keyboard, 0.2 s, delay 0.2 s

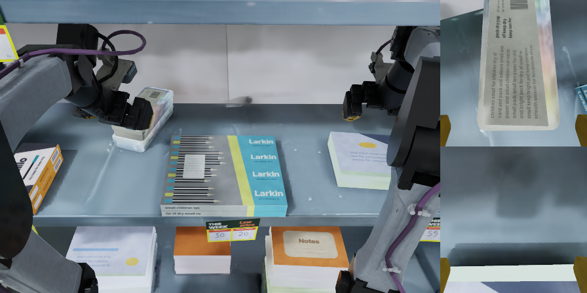R 347 445 629, 4 92 40, 100 0 -9, 93. L -199 420 591, 19 78 60, 95 0 -30, 92. Camera 510, 1 65 76, 100 -1 0

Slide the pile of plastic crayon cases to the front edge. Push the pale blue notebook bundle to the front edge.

R> d2 f10 w2 k6 j1 L> d3 f20 w7 k3 j1
